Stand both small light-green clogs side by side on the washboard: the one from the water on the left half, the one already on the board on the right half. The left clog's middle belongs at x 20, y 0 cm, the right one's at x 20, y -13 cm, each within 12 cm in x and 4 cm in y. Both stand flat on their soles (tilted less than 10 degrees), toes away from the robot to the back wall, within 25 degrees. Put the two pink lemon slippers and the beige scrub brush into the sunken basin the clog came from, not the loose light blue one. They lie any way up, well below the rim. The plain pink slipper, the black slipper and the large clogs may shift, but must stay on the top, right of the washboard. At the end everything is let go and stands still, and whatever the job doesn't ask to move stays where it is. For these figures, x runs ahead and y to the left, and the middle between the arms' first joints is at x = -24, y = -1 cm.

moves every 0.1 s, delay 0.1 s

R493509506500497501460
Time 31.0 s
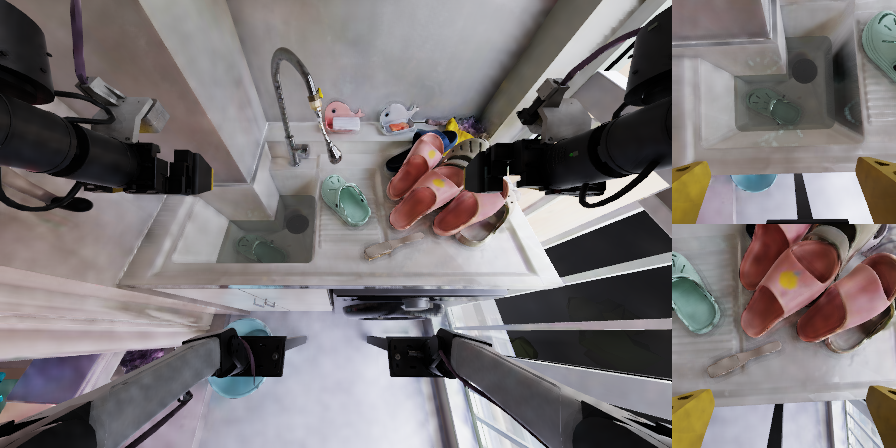C561 R570566304502588547600499498094 L433566304498588548600502500094

R485518512501494502460
R473532522502490503464
R463537530504486505484
R457539537507484506491
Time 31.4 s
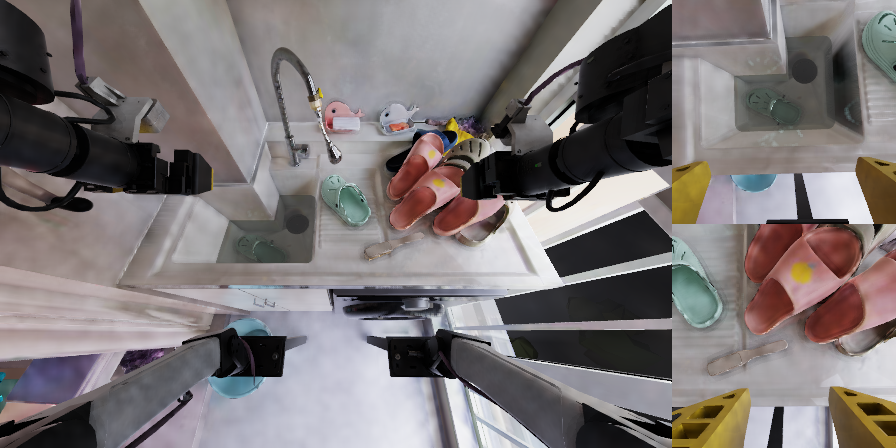C561 R565575307498590543600500505044 L433566304498588548600502500094

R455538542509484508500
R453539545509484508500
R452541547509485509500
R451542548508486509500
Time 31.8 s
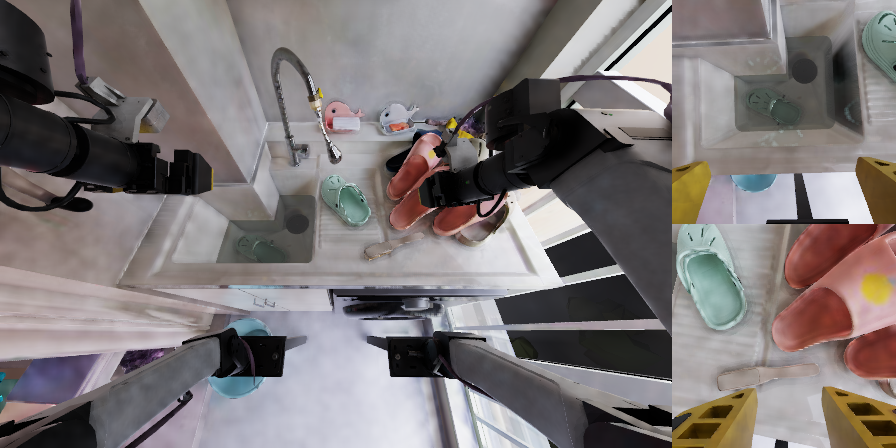C561 R552591316486589543598505522039 L433566304498588548600502500094

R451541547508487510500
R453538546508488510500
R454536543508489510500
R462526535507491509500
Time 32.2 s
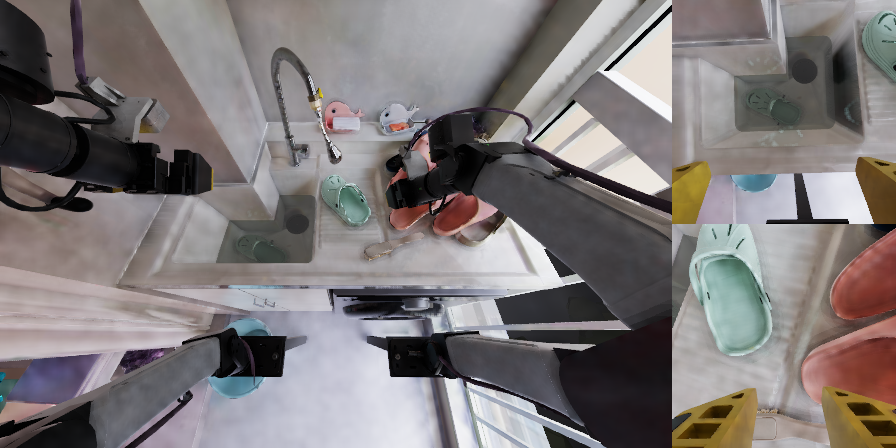C561 R539608328475587542593510535039 L433566304498588548600502500094

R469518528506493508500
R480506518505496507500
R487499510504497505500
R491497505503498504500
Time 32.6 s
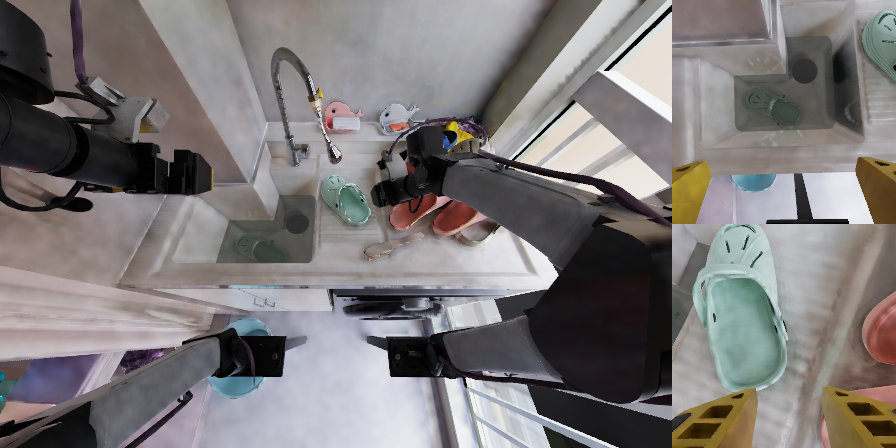C561 R532615335469584544591512541039 L433566304498588548600502500094

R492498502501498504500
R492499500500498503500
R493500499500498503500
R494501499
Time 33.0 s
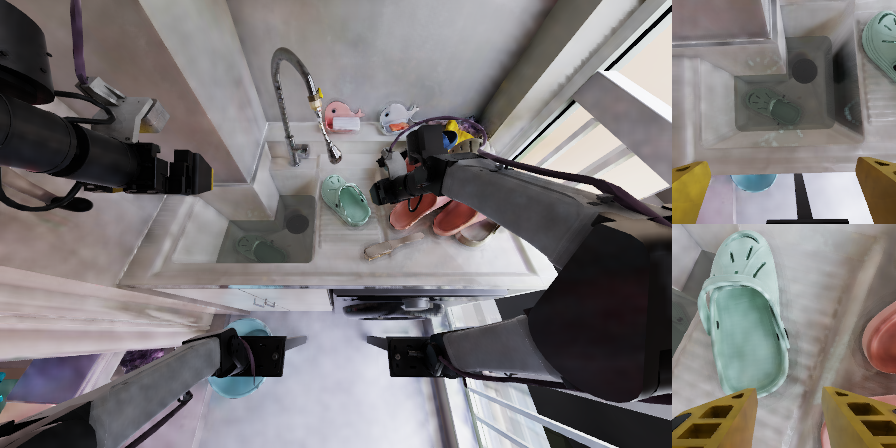C561 R531614336467583545590513541039 L433566304498588548600502500094

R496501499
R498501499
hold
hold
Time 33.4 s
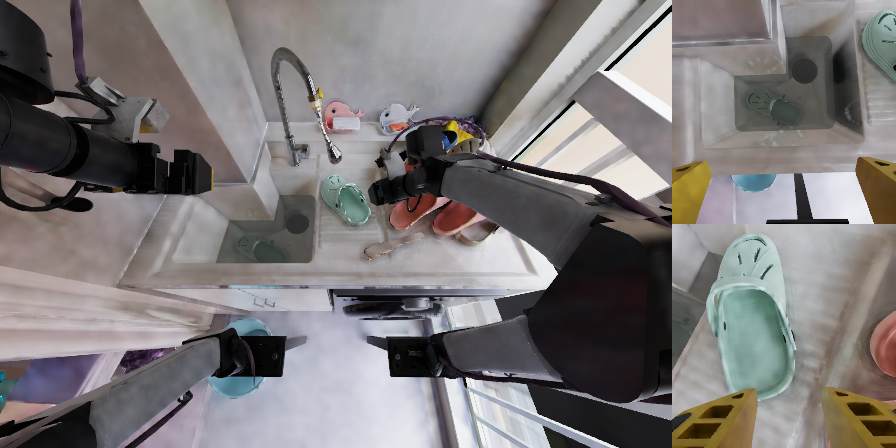C561 R530614336465582545589515543039 L433566304498588548600502500094

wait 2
R500513499493499496500
R500525497486497493500
R497535505483496490500
R496535512484495489500
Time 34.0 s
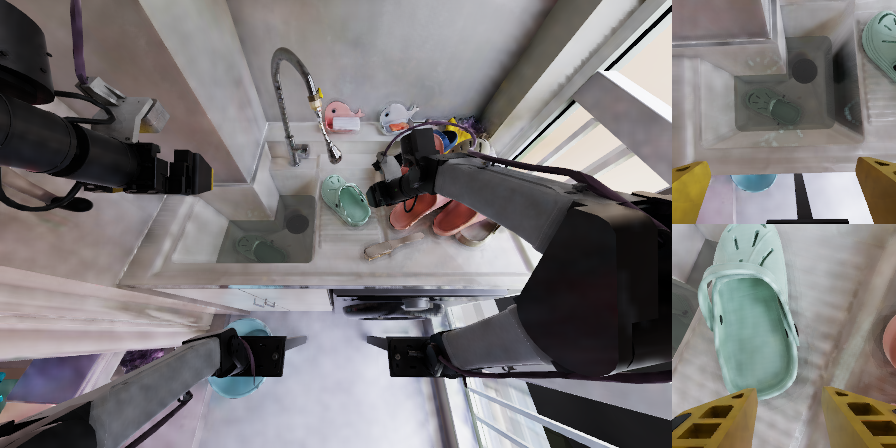C561 R529619336466586537589517542039 L433566304498588548600502500094

R495532513489495491500
R496531510492496492500
R498526505496498494500
R499521505498499495500
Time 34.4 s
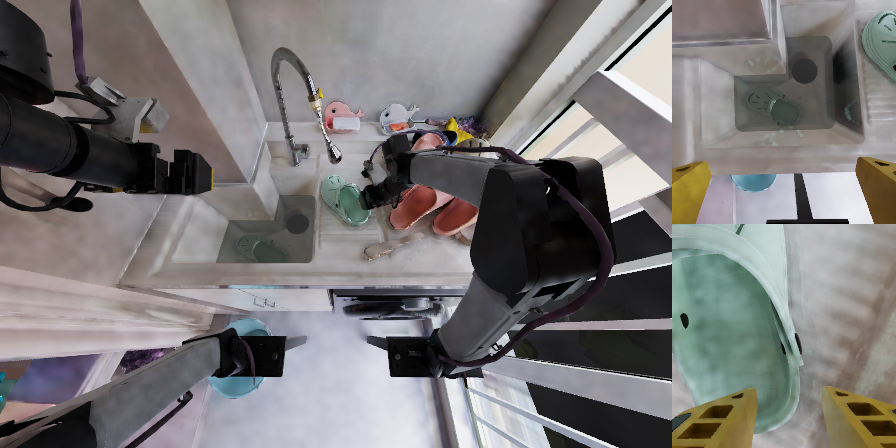C561 R526632340470592524588518544039 L433566304498588548600502500094

R499514507500499496500
R500512508501499497500
R501508507501500497500
R502504507502500497500
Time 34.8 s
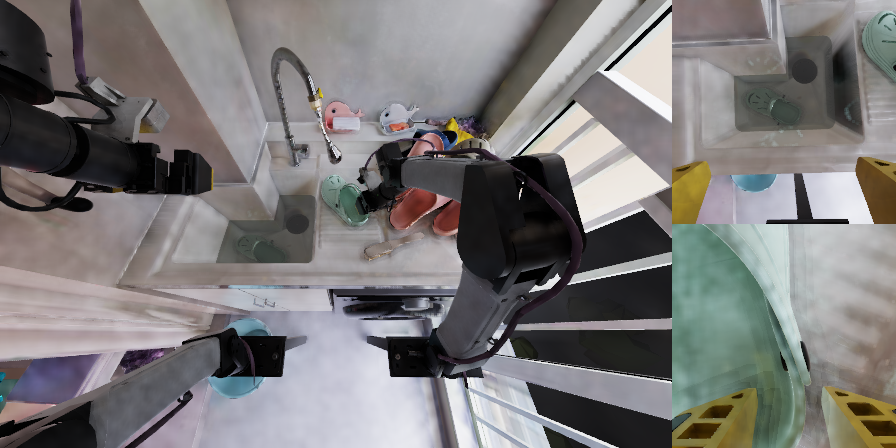C561 R524638340471593521588518544039 L433566304498588548600502500094

R502500506502500497500
R503499505501500497500
R504500503
R504500503
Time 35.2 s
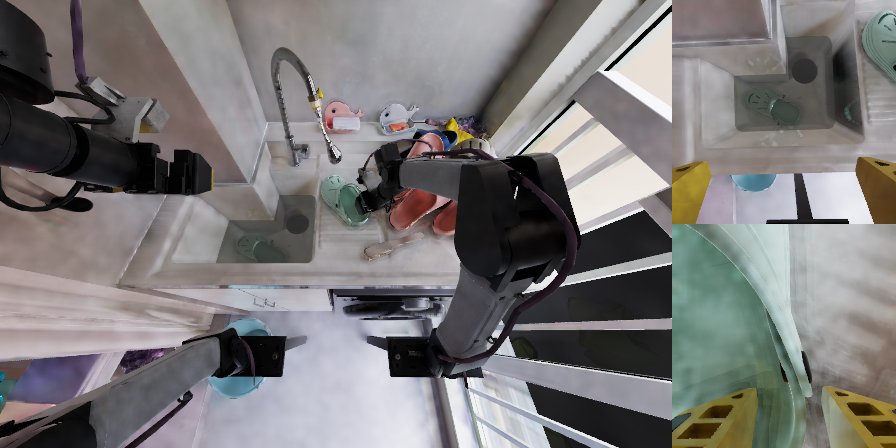C561 R524639340471593522588517545039 L433566304498588548600502500094

R504499503501500497460
R503499503501500498460
R502498502500500498482
R501499501500500499494
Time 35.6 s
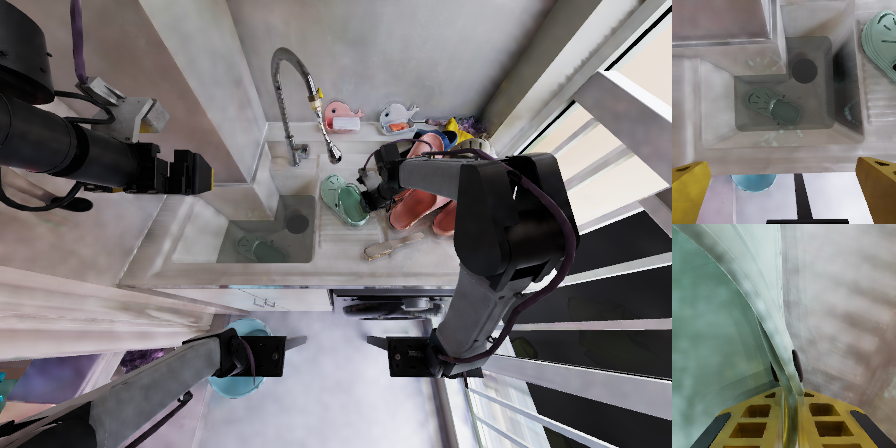C561 R524639341472594522588516545005 L433566304498588548600502500094

R501499501500500499495
R501499501500500500495
R501492501
R501485500
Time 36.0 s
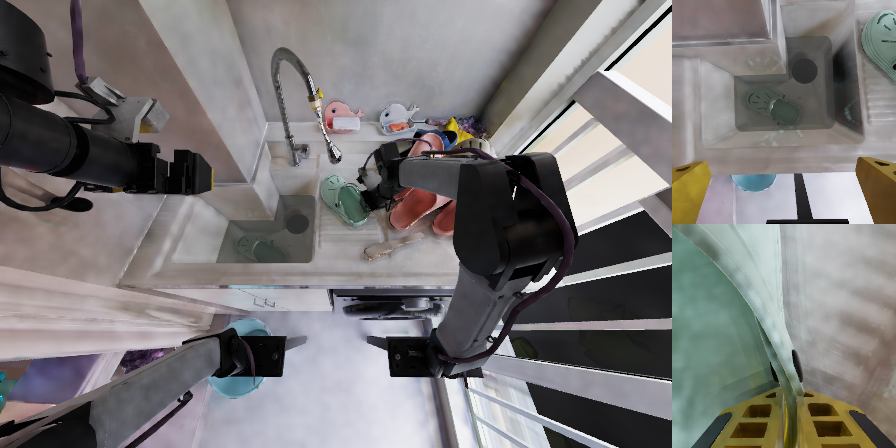C561 R524639341473594522588515545005 L433566304498588548600502500094

R501481500
R500479500
R499481501
R499483501503500502495
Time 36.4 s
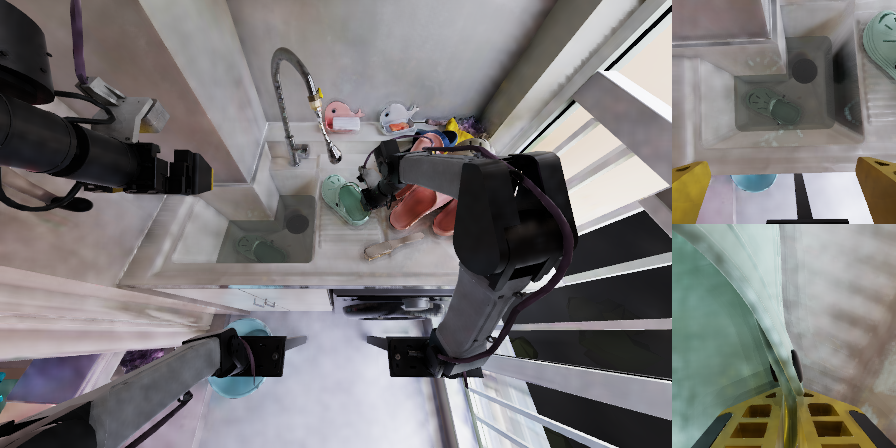C561 R525637341475595520589515544005 L433566304498588548600502500094

R498485502503500502495
R498485502503499502495
R498485502504499502495
R497484503504499503495
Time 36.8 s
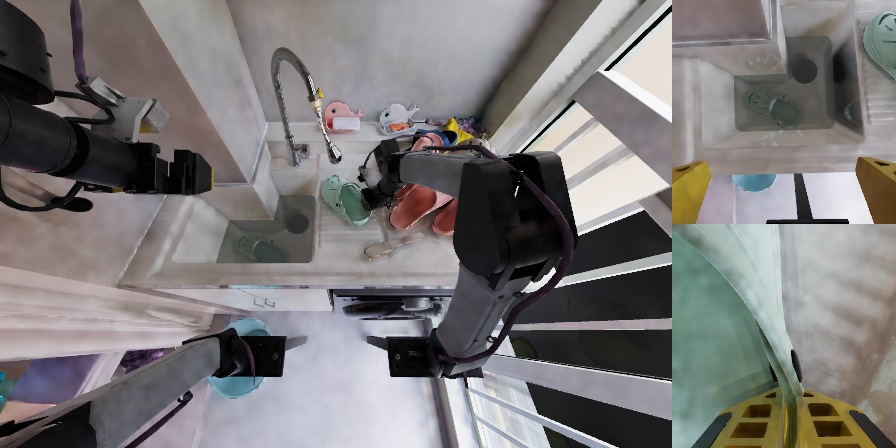C561 R525637340475595519589515544005 L433566304498588548600502500094

R497485504504500503495
R497486503504500503495
R498491502502500502495
R498496501
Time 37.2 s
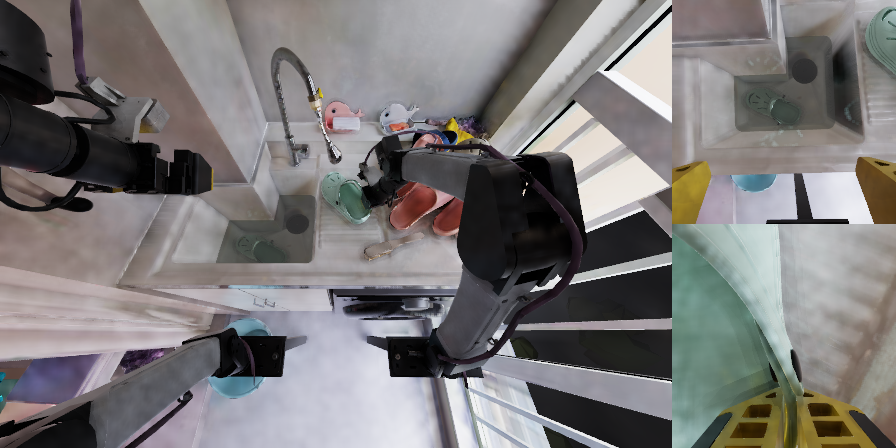C561 R525633341475594522589514544005 L433566304498588548600502500094

hold
R499502500
R499502500
R499502500
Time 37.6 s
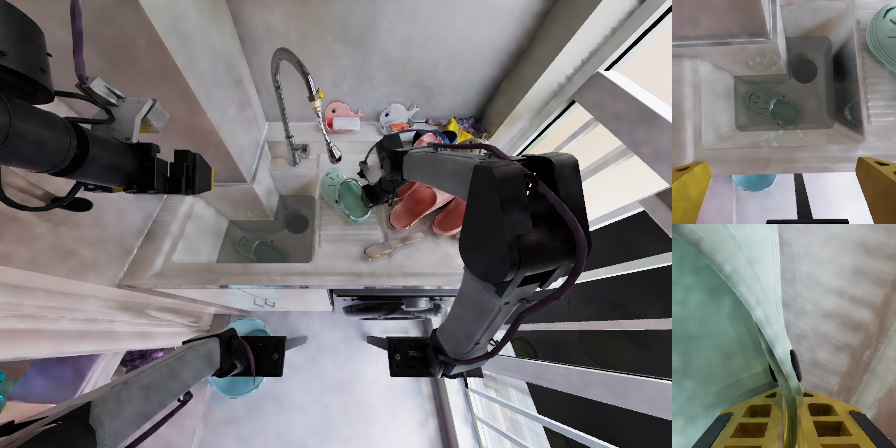C561 R525633341473594522588515545005 L433566304498588548600502500094

hold
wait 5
R505501494500506499495
R509500487499511499495
R515500477499518498495
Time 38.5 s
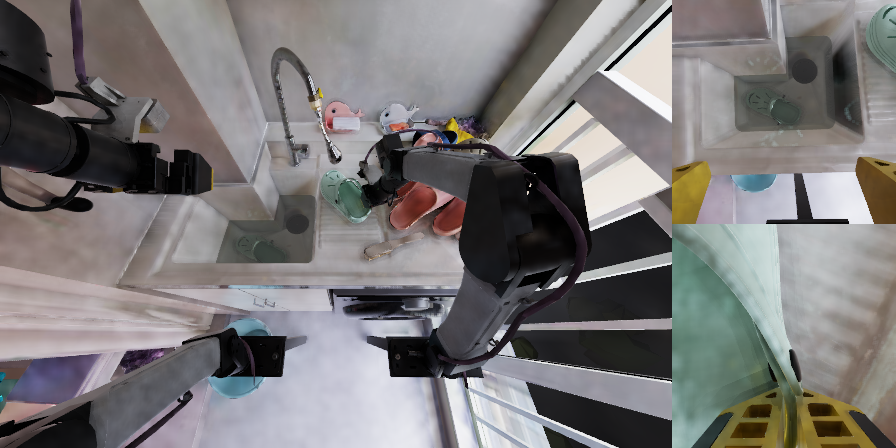C561 R525633341473594522589515543005 L433566304498588548600502500094

R520496471500524497495
R523493471501527496495
R523492474503529496495
R522494475503530495495
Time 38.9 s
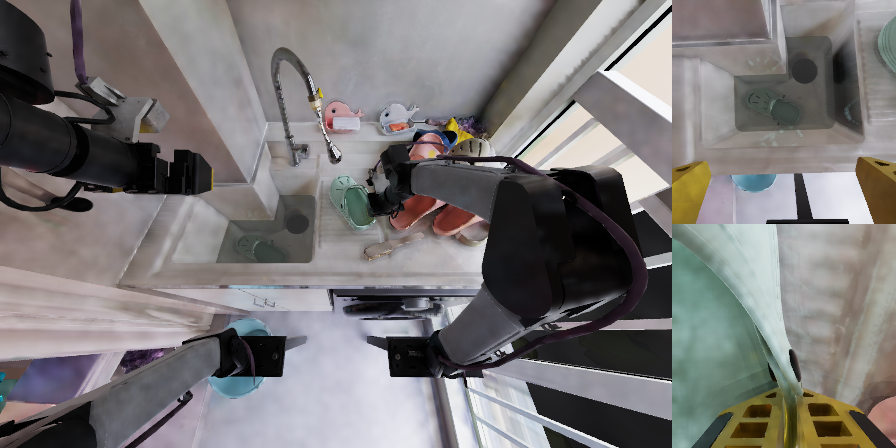C561 R529632331479595524596515524005 L433566304498588548600502500094

R523496473503530495495
R522500475502529495495
R523502476503528496495
R518508485503521496495
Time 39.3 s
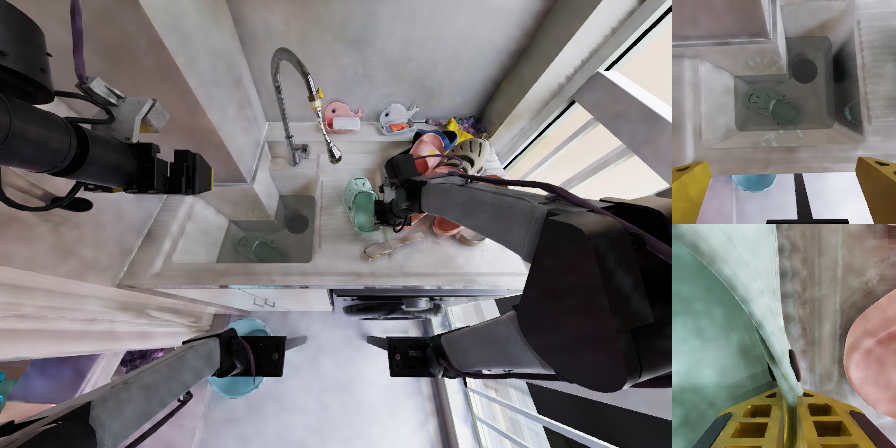C561 R534631323487595529599514499005 L433566304498588548600502500094

R514513491503515496495
R509514498503509496495
R507513500503506496495
R506511500502504496495
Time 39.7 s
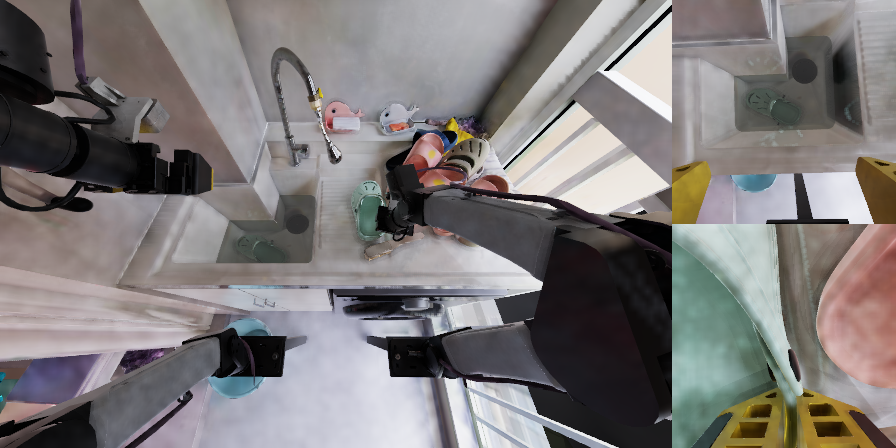C561 R537633320492595531598513485005 L433566304498588548600502500094

R506511500501503496495
R506511498501502496495
R507511497500502495495
R507511495499502495520
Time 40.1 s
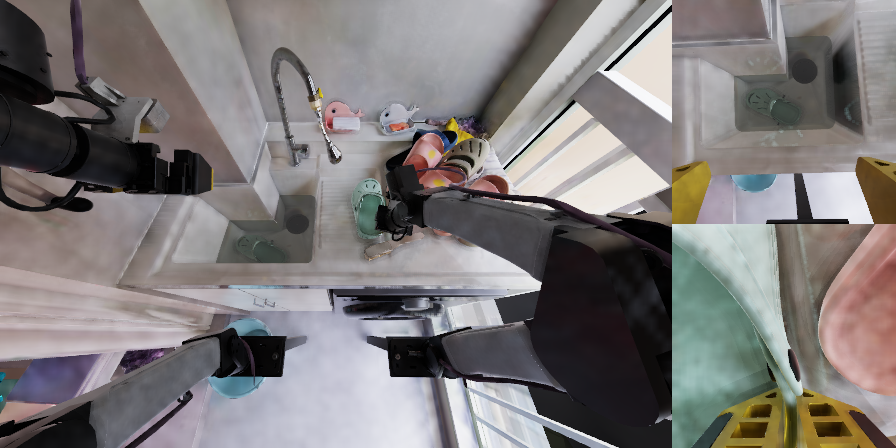C561 R536633321492594534598514484005 L433566304498588548600502500094

R507510495499502495520
R507510495499501495516
R507511493498501496500
R506509493497501496500
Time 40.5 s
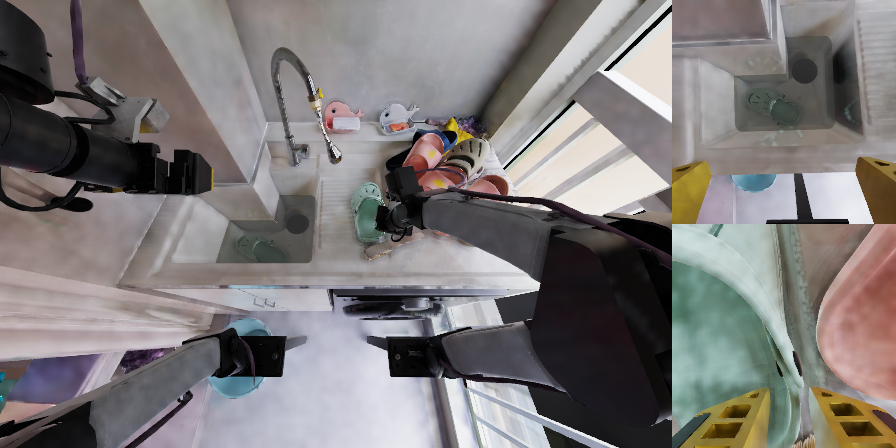C561 R537634321493593535598513484024 L433566304498588548600502500094

R503506496498500498500
R501503498
R501501498
hold
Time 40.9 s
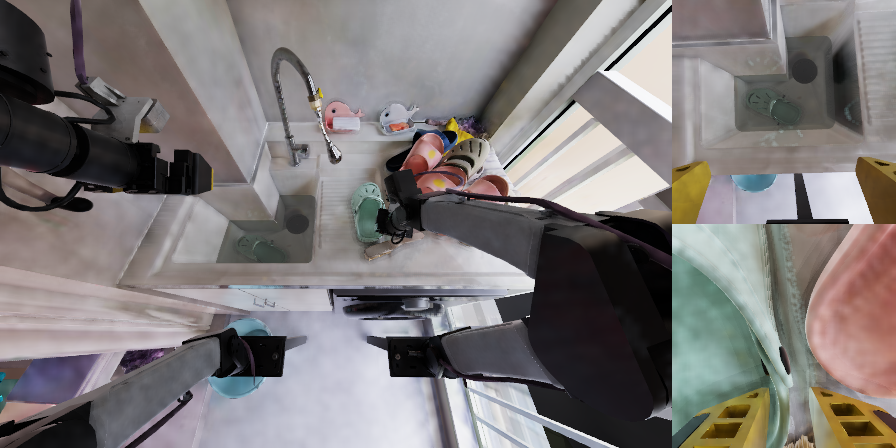C561 R538636320496594534598510483024 L433566304498588548600502500094

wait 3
R501488495 L501515502500496500460
R501477490 L502530504500492499460
R503457485502502500500 L504553507501485498469
R504439485505503501500 L504562512504479498489
